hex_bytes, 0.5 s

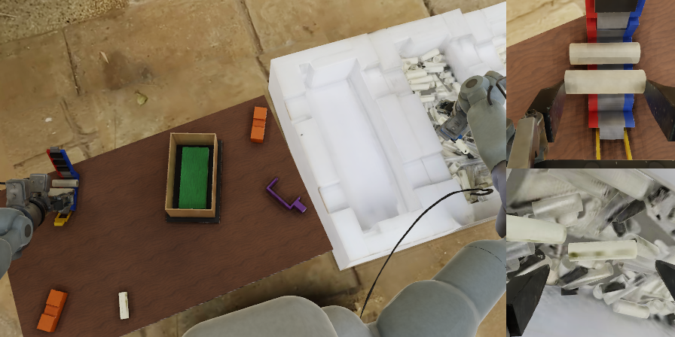R 573 1292 545, 18 96 20, -73 0 68, 90. L -505 1237 326, 0 87 50, 100 0 -1, 63. Camera 1447, 0 95 30, 100 0 0

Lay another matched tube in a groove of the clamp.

8008008008008008001C07C37F4873800800800C87
